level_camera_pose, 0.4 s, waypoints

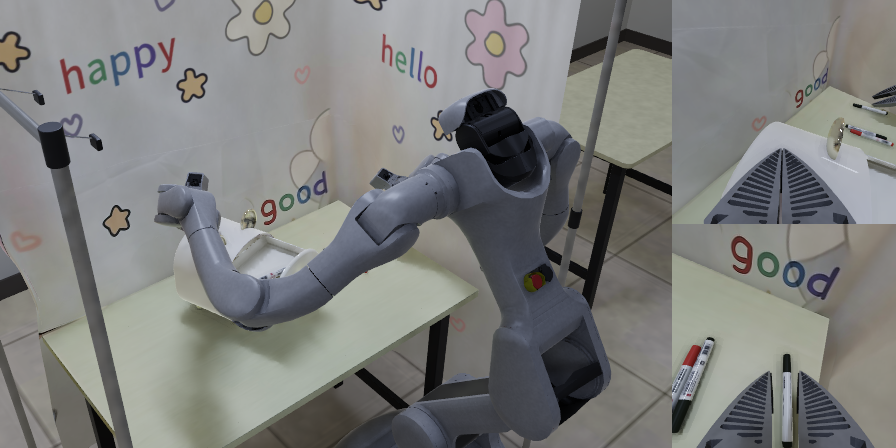R 102 1260 1860, -44 76 47, 50 -22 84, 33. L -311 1081 1582, 9 66 75, 99 0 -12, 0. Camera 1332, 0 56 83, 100 0 0
R526815715456576547550478584033 L422770645509566575599500488000

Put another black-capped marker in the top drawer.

R528816717455579542551484585034 L422770645509565575599500488000
